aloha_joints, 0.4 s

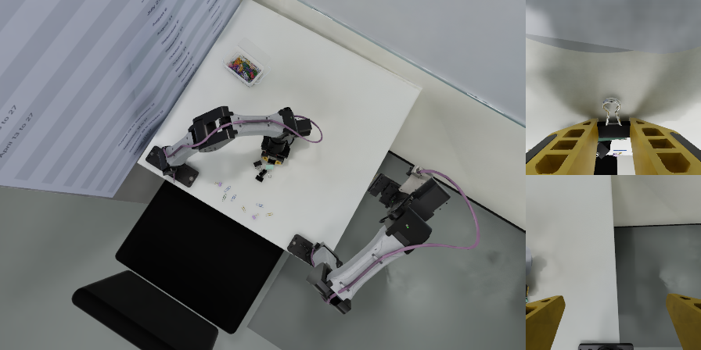R joints -13 77 98 -83 -7 -11, 277 -354 305, 47 1 -88, 0 -100 -1, 94. L joints -45 129 94 -69 21 -57, 219 6 13, -41 -10 -91, 24 -97 0, 28. Camera 16 -75 1213, 11 7 -99, 53 -85 0
[-0.788, 2.246, 1.649, -1.203, 0.365, -0.988, 0.29, -0.223, 1.352, 1.707, -1.448, -0.115, -0.192, 1.00]

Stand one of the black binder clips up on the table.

[-0.811, 2.166, 1.632, -1.186, 0.218, -1.045, 0.24, -0.223, 1.352, 1.707, -1.448, -0.115, -0.192, 1.00]
